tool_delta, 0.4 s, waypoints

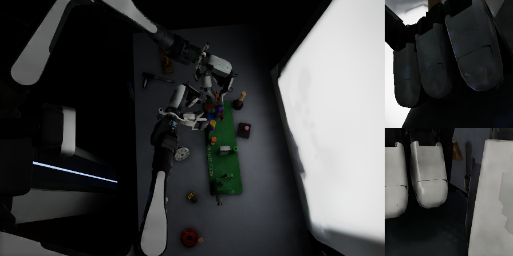R 27 784 325, 45 87 17, 10 14 -98, 22, tips 34 96 68, 35 47 74, 22 72 5, 35 72 -11, 50 70 -24. L 95 776 365, 8 15 -99, 100 2 8, 10, tips 38 -89 69, 36 -52 70, 19 -71 12, 34 -70 -2, 41 -78 -26. Camera 866, 0 96 29, 100 0 0

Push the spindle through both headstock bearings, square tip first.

R501501501500500500507t500500500i500501500 L500500500500500500520t499493502i500504502
